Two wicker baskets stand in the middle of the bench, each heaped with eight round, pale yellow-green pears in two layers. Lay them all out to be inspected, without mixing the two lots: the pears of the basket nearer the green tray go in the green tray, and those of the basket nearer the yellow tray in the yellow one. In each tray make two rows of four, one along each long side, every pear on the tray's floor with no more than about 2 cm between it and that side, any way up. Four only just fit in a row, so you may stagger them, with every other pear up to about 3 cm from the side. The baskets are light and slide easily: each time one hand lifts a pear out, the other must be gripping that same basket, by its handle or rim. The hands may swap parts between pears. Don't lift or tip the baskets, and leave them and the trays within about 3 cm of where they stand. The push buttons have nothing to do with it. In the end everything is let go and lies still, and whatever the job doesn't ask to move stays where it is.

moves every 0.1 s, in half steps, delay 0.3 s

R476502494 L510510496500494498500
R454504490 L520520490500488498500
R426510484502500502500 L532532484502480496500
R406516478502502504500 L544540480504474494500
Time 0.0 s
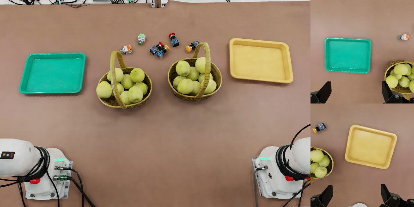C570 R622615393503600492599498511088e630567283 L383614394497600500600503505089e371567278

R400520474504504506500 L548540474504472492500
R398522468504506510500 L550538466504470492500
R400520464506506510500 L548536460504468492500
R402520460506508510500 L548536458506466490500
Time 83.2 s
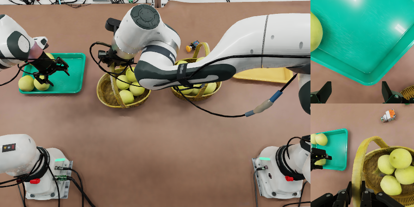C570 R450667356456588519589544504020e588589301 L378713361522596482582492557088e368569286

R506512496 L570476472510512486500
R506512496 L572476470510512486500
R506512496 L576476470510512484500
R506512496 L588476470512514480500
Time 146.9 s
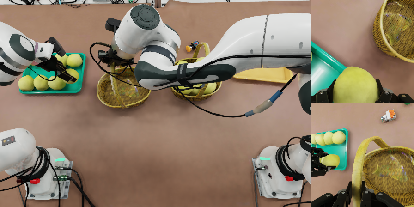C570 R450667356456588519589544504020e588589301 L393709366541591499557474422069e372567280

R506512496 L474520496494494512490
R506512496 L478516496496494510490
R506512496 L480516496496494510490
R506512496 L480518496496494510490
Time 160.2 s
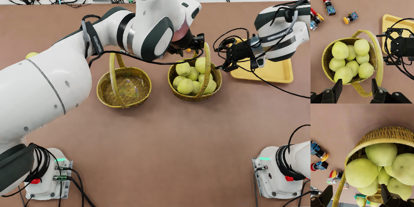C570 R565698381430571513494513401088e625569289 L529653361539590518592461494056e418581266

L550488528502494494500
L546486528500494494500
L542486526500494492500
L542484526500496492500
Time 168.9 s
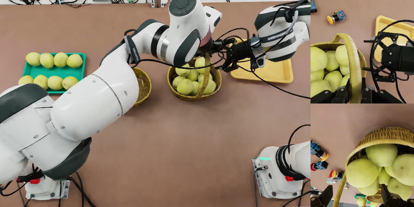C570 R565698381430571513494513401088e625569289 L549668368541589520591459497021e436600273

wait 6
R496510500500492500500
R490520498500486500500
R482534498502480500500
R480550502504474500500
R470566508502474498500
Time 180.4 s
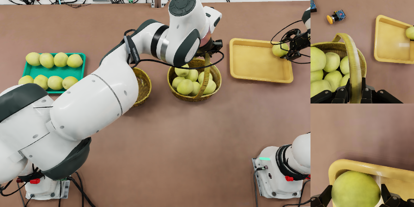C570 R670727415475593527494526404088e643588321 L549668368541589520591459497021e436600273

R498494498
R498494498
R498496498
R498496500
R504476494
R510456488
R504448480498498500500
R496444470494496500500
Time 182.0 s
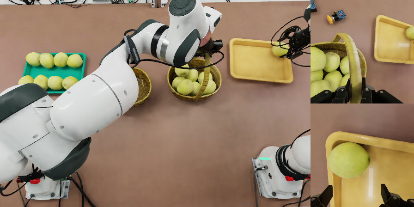C570 R661716408471593520501522402088e640580312 L549668368541589520591459497021e436600273

R448488460480490498500
R448488460480490498500
R442488458480490498500
R432488454478488500500
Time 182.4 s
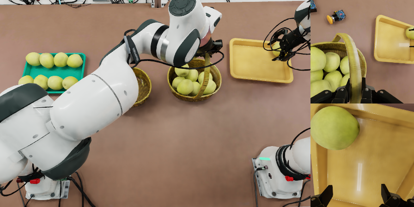C570 R645715401467594507510511401088e636578309 L549668368541589520591459497021e436600273

R448490464482492498500
R444488464482490498500
R442488460482490498500
R432486456480488498500
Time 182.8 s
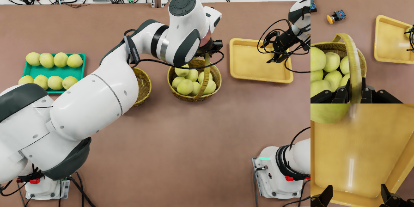C570 R635713396465594498516503401088e634577307 L549668368541589520591459497021e436600273

R448488464484492496500
R446488464484492496500
R442488462482490498500
R434486456480488498500
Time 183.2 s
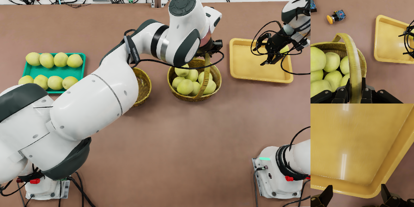C570 R624711391463592489522497402088e632576305 L549668368541589520591459497021e436600273

R450490466484492496500
R448490468484490496500
R444488466482490498500
R436486462480488500500
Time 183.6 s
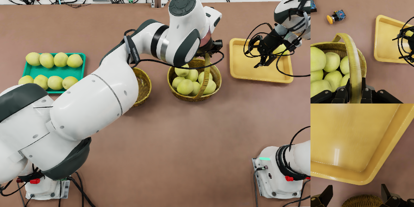C570 R614710386461590482527492404088e630575304 L549668368541589520591459497021e436600273

R452488474484492498500
R448488478484492498500
R442486476482490500500
R430484472480488500500
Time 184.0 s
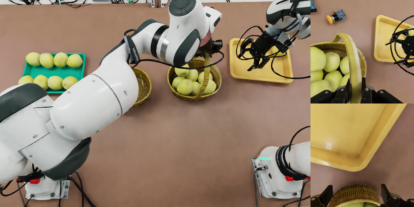C570 R604708380460587473533487407088e629575303 L549668368541589520591459497021e436600273

R444488484484492500500
R438492486482492500500
R434494484482492502500
R422494480478492504500
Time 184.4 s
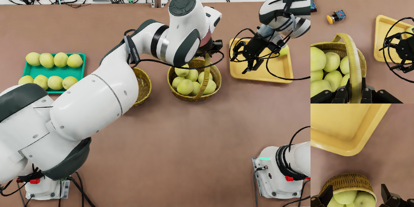C570 R593706373459584464541481411088e627575303 L549668368541589520591459497021e436600273

R436500490482494502500
R436504492482494504500
R440506496482496504500
R442506496482496504500
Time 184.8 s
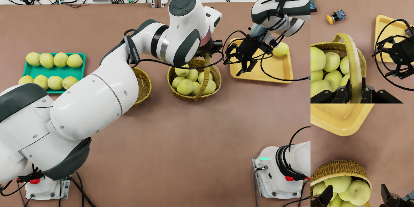C570 R583703367459580456547477415088e625575303 L549668368541589520591459497021e436600273

R446506500484496502500
R454508504486498502500
R460508506486500500500
R468508508488500500500
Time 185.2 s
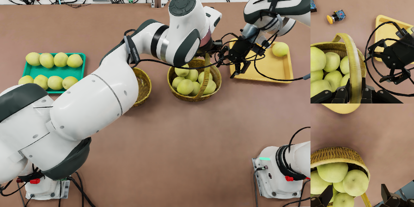C570 R575702363458576449552474418088e623576305 L549668368541589520591459497021e436600273

R472508510488500498500
R474510510490500498500
R474510510490502498500
R474510510490502498500
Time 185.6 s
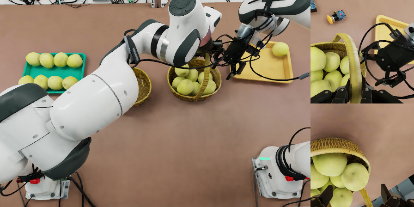C570 R570701361458573446554473421088e622577306 L549668368541589520591459497021e436600273

R476510512490502498500
R480510514490502498500
R486512516492502498500
R488512518492504496500
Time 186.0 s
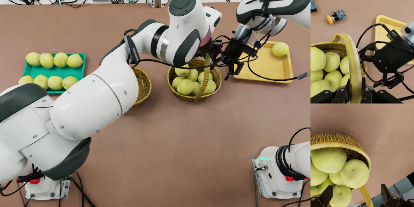C570 R567701359458571444556472422088e621578307 L549668368541589520591459497021e436600273

R490512518492504496500
R490512518492504496500
R490512518492504496500
R492512518494502496500
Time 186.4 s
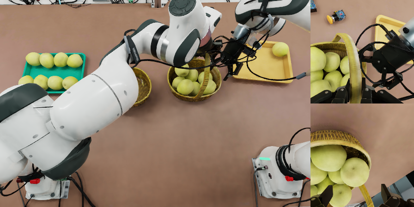C570 R566701359458571443556472422088e621578307 L549668368541589520591459497021e436600273

R494510514
R498504510
R502500504
R504496500
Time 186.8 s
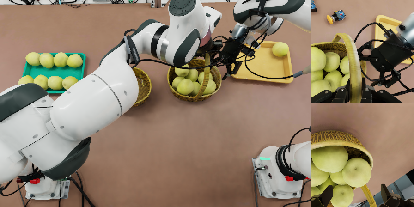C570 R565702360458570442555469423088e620580309 L549668368541589520591459497021e436600273

R506494498
R506494496
R504494496
R504494496
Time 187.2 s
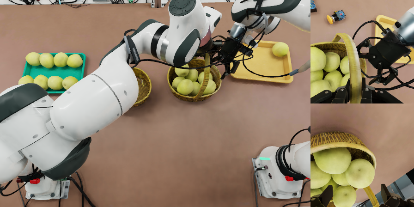C570 R564703362458569441555468423088e619581312 L549668368541589520591459497021e436600273

R504494494
R504494494
R504496494
R504498494
R504500494
R504502494
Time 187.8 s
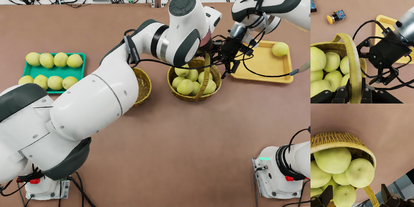C570 R565703362458569441555468423088e619581311 L549668368541589520591459497021e436600273

R504504494
R504504498
R502504500
hold
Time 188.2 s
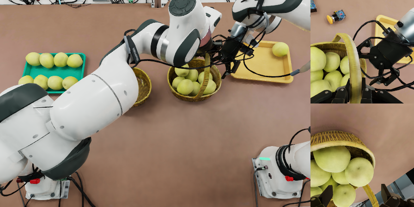C570 R565702362458569441555468423088e619581311 L549668368541589520591459497021e436600273

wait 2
R492516492500498500500
R484530480498498500500
R474546468
R466556460496496500500
R462560458
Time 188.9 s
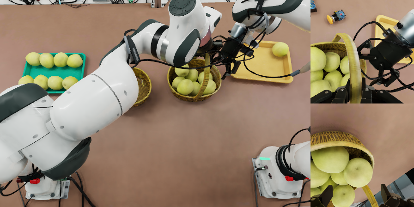C570 R565702361458569441555467423088e619581310 L549668368541589520591459497021e436600273

R458560460
R460554468498502506500
R462546476498504508500
R470532488498504508500
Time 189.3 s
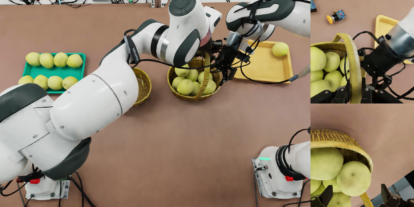C570 R562708354462570440556465425088e617581310 L549668368541589520591459497021e436600273

R476520498498502508500
R480514500498502510500
R480512502498502510500
R480512502498502510500
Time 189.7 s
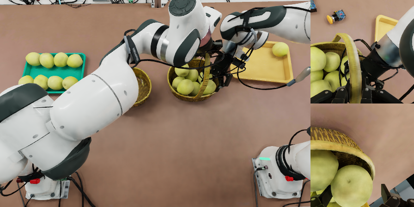C570 R560714350463570440555465424088e616582311 L549668368541589520591459497021e436600273

R480512502498502510500
R484512502498502508500
R490510504
R494504506500500502460
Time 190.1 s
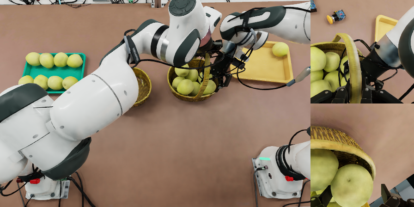C570 R559714350461570440556465424088e615582311 L549668368541589520591459497021e436600273

R496498508500500502460
R498494510500500500460
R500494504500500500460
R500496500498500500460
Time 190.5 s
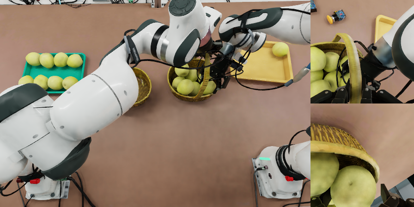C570 R557716349459568439556466424080e615583313 L549668368541589520591459497021e436600273

R500496500498500500460
R500496500498500500460
hold
hold
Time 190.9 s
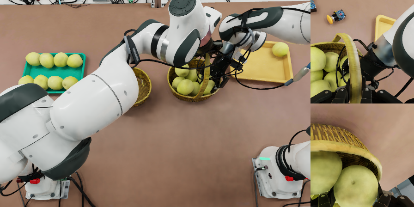C570 R557716350459569440556467424070e615583313 L549668368541589520591459497021e436600273

hold
hold
R508480508
R514460520
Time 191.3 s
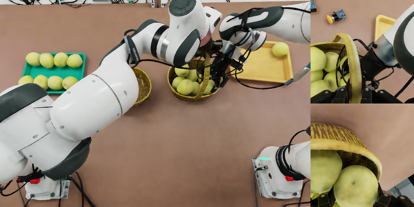C570 R557715350459568440556467424070e615583313 L549668368541589520591459497021e436600273

R524436534
R534420544502498496490
R550428544506496492490
R562440540508494490490
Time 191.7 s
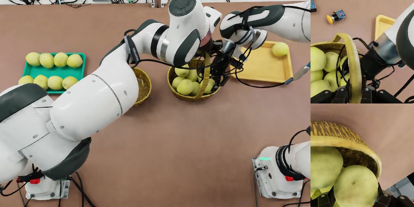C570 R557713352458567439557467424070e616583313 L549668368541589520591459497021e436600273

R576462538510492488490
R588476538512490488490
R582486534510490488490
R584488536512488490490
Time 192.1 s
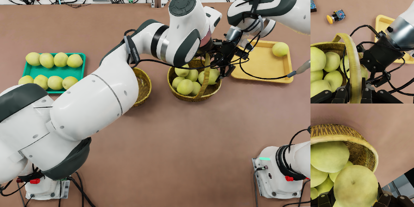C570 R562704359458568440558469425070e619582312 L549668368541589520591459497021e436600273

R588488538512486492490
R594488544514484492490
R576490534512486494490
R576490536510486492490
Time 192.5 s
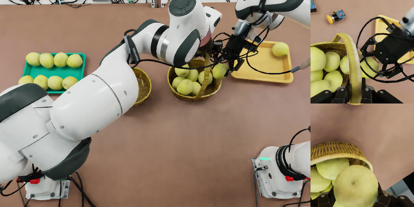C570 R573702366463572441559469425070e621582312 L549668368541589520591459497021e436600273

R580490538510484492490
R588492544512482492490
R574494538510484492490
R576496540508486492490
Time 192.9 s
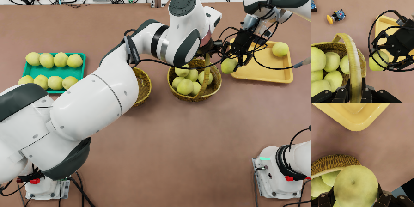C570 R583701372467576444561472426070e623582313 L549668368541589520591459497021e436600273

R580496542508484492490
R588494550508482492490
R574496542508484492490
R576496544508486492490
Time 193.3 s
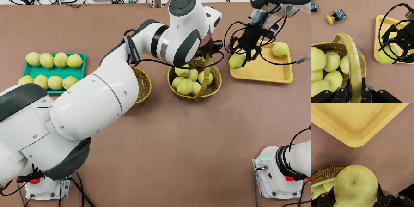C570 R592699377471579446564474428070e625582314 L549668368541589520591459497021e436600273

R580496544508484492490
R590494548508482490490
R574496540506486492490
R576500544506486492490
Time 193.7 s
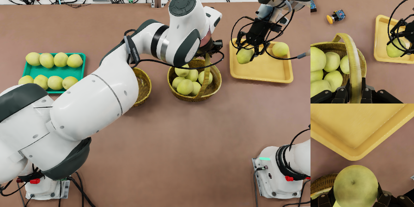C570 R604699384475582448567475430070e627584316 L549668368541589520591459497021e436600273

R580504546506484492490
R590506552508482490490
R576504542506484490490
R578508544506484490490
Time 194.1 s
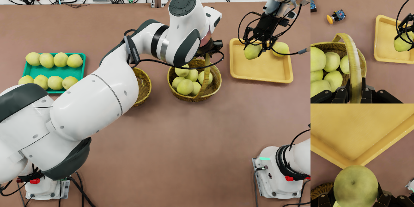C570 R614698390479584449570476433070e628586319 L549668368541589520591459497021e436600273

R580510546506482490490
R588514552506480490490
R574512542506484490490
R576516544506484490490
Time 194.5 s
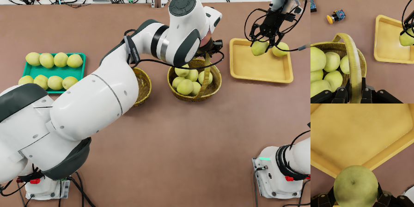C570 R624699396484586451573477436070e630589322 L549668368541589520591459497021e436600273

R580518546506482490490
R586520552506482488490
R588524556508482488490
R586528556508482488490
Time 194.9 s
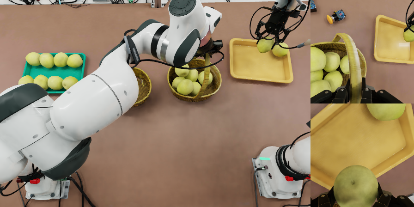C570 R634702402489588453576477439070e632593326 L549668368541589520591459497021e436600273

R564522542506484490490
R548530534506486490490
R534536526504488492490
R530540522504490492490
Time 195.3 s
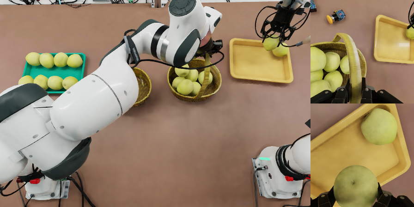C570 R645705408494589455579476443070e634598330 L549668368541589520591459497021e436600273

R526534518504490492490
R526530516504492492490
R522522514504492492490
R520518514504492494490
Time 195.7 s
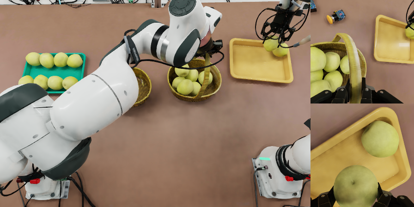C570 R648711410496589455580476444070e635602333 L549668368541589520591459497021e436600273

R518516512504492494490
R518516512504492494490
R518516512504492494490
R518516512504492494490
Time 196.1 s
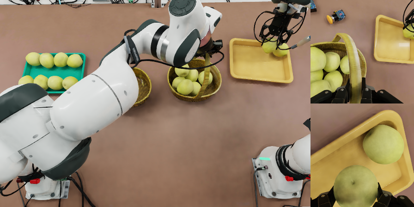C570 R648715411496589455580476445070e635604334 L549668368541589520591459497021e436600273

R516510512504492494490
R516504510504492494490
R516498510504494494490
R516496510504494494490
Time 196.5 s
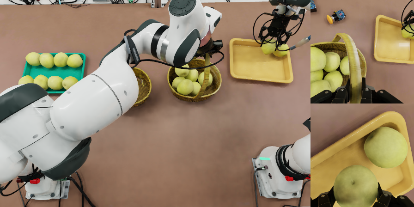C570 R649718411497589455580475445070e635605335 L549668368541589520591459497021e436600273

R516496510504494494490
R516496510504494494490
R512496508502494496490
R508496504502496496490
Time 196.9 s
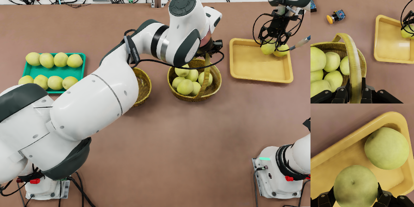C570 R649719411497589455580475445070e635606335 L549668368541589520591459497021e436600273

R504496502
hold
hold
hold
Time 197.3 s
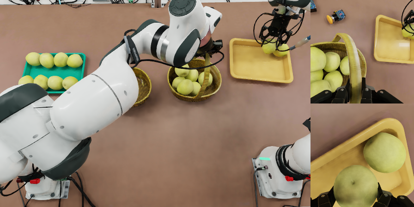C570 R651719412499590457580475446070e635606335 L549668368541589520591459497021e436600273

hold
hold
hold
hold
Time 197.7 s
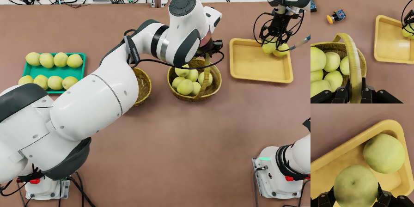C570 R651719413500590457581474447070e634606335 L549668368541589520591459497021e436600273

R500512496
R498526496
R498538496
R498548496
R496548496
R496544498
